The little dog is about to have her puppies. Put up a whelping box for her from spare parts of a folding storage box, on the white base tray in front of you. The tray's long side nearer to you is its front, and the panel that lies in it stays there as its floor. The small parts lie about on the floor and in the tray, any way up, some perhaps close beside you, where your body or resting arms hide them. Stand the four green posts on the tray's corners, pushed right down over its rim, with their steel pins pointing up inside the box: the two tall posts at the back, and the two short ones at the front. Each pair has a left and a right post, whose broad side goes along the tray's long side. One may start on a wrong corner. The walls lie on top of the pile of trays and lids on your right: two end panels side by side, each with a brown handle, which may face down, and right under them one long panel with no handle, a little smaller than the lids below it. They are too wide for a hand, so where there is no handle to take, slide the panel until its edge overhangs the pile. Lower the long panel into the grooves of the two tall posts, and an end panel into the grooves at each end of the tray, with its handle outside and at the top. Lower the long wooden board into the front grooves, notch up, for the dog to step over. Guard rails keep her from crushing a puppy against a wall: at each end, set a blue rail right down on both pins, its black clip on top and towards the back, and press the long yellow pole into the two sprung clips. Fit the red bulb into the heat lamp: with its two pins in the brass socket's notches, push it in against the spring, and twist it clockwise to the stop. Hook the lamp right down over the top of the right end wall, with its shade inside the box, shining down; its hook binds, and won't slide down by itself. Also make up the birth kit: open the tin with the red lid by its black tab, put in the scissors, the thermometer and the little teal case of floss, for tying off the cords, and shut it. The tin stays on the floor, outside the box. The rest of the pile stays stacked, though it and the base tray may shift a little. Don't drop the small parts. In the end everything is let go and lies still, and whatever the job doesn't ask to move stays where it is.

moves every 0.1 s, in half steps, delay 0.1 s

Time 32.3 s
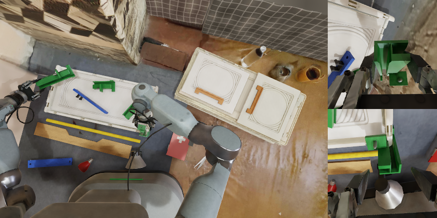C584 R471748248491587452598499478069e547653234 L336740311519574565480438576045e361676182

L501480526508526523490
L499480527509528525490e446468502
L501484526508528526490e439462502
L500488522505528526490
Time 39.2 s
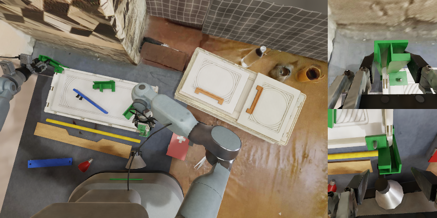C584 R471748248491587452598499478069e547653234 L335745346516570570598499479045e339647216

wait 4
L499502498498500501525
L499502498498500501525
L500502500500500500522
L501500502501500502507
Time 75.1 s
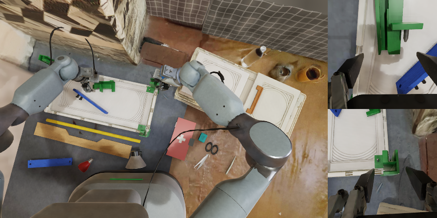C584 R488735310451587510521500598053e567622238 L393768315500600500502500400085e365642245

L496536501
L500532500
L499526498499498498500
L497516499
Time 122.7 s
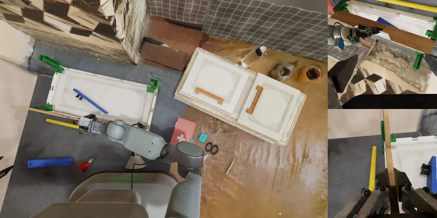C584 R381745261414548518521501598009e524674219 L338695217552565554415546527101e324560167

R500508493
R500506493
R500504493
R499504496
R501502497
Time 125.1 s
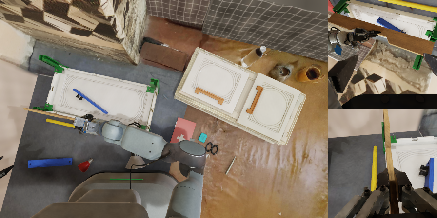C584 R381739261417553517521501598009e526673221 L338695217552565554415546527101e324560167

R501510497
R501518497
R501518497
R499514496
R497510495
R497510495
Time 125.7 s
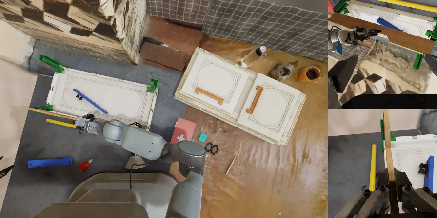C584 R381742261418554518522500598009e526673221 L338695217552565554415546527101e324560167

R497512492
R498512494
R498514494
R498518494
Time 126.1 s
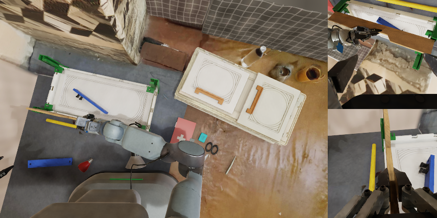C584 R381743261417553518522500598009e525673221 L338695217552565554415546527101e324560167

R500522493
R502520492
R502516492
R500512493
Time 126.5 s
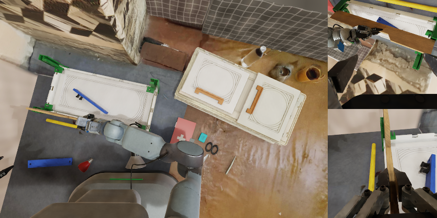C584 R381745261417553518522500598009e524674220 L338695217552565554415546527101e324560167

R500510493
R500508493
R502508492
R501506494
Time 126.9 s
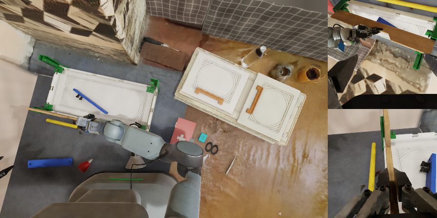C584 R381745261417553518522500598009e524674220 L338695217552565554415546527101e324560167

R501506494
R501504497
hold
R499496503
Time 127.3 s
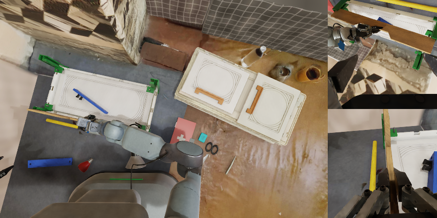C584 R381747260418554517521501598009e524674220 L338695217552565554415546527101e324560167

R498494504
R498496504
R499496503
R499496503
R499496503
R498496501
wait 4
R500484500
R500468500
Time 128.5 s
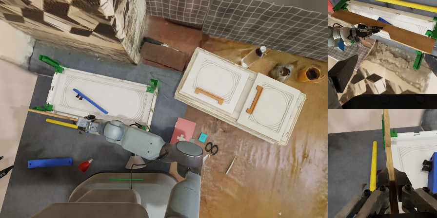C584 R381746260417554517521501598009e524674220 L338695217552565554415546527101e324560167

R499464503498500494492
R499470503498500489492
R498480501
R497492499
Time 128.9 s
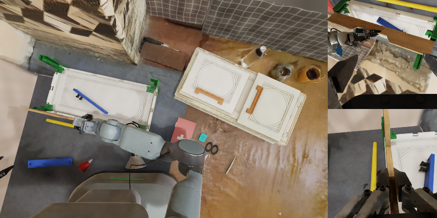C584 R381740260420557517521501598009e525672222 L338695217552565554415546527101e324560167

hold
R502504499
R502504499
R502504499
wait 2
R503508501
R504512502
R501510502
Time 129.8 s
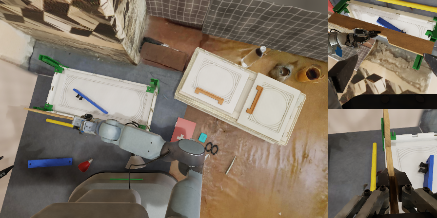C584 R381740261420558517521501598009e525672222 L338695217552565554415546527101e324560167

R498504497
R497500495
R499500496
R499500496
R499500496
hold
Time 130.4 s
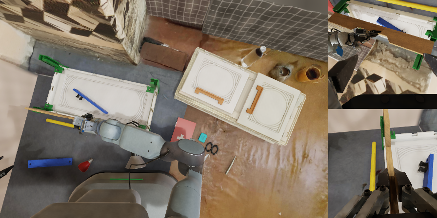C584 R381741261420558517521501598009e525672222 L338695217552565554415546527101e324560167

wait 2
R499504498
R499506498
R502510499
R500508500
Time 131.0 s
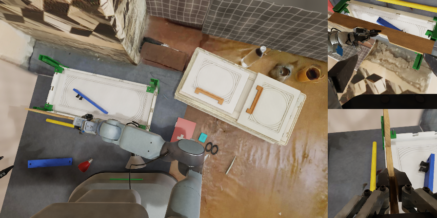C584 R381741261420558517521501598009e525673222 L338695217552565554415546527101e324560167

R500508500
R498508501
R500510500
R500510500
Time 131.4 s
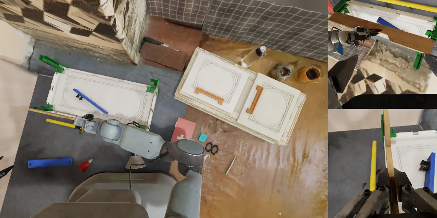C584 R381743261420558517521501598009e524673222 L338695217552565554415546527101e324560167

R500512500
R498514501
R500518500
R500514500
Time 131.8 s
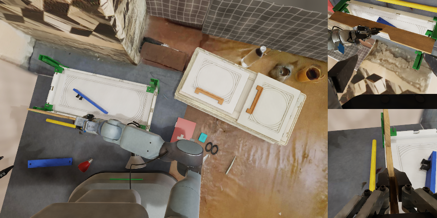C584 R381745261420557517521501598009e524673222 L338695217552565554415546527101e324560167

R500508500e497496509
Re498496508
R501500504
R501500504
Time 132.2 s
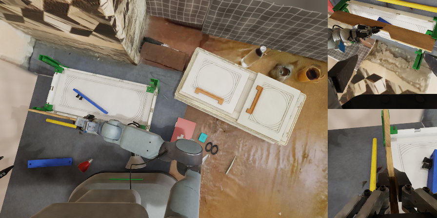C584 R381746260420558516521501598009e523673222 L338695217552565554415546527101e324560167

R501500504
R501500504
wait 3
R498520501
R498540501
R504558495
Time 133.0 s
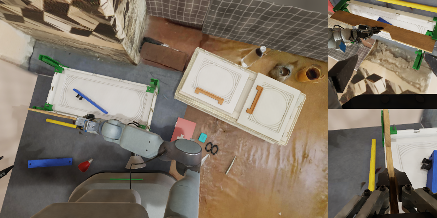C584 R380748261419557517521501598009e522673222 L338695217552565554415546527101e324560167

R506564494
R506556494
R505548497
R505540497
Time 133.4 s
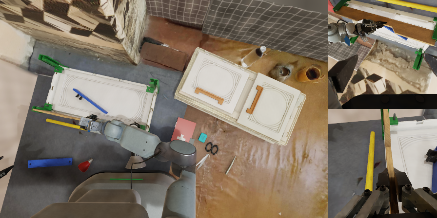C584 R380758261420557517521501598009e518675221 L338695217552565554415546527101e324560167

R505526497
R504522495
R502520496
R504522495
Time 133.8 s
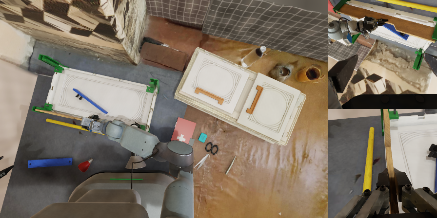C584 R380762261420557517521501598009e516675220 L338695217552565554415546527101e324560167

R504522495
R504522495
R505522497
R504518495
